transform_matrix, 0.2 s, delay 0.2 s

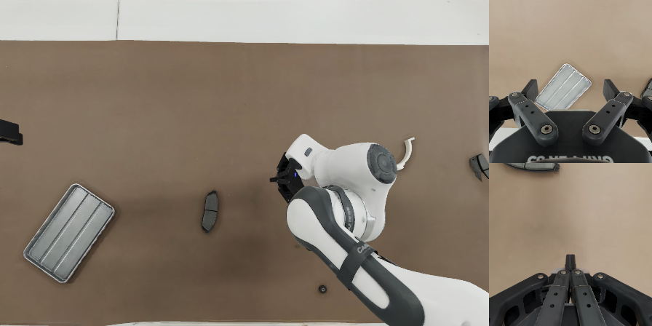R 520 -79 63, 0 43 -90, 100 5 2, 0. L 561 456 321, 1 0 -100, 11 -99 0, 88. Camera 445 10 887, 14 -1 -99, 0 -100 1
right matrix: -0.052 0.999 0.001 0.520 0.903 0.046 0.427 -0.079 0.426 0.023 -0.904 0.063; gripper: 0.000
left matrix: 0.994 0.113 0.011 0.561 0.113 -0.994 0.000 0.456 0.011 0.001 -1.000 0.321; gripper: 0.088

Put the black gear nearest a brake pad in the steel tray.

right matrix: -0.057 0.998 -0.016 0.529 0.911 0.059 0.408 -0.109 0.408 0.009 -0.913 0.057; gripper: 0.053
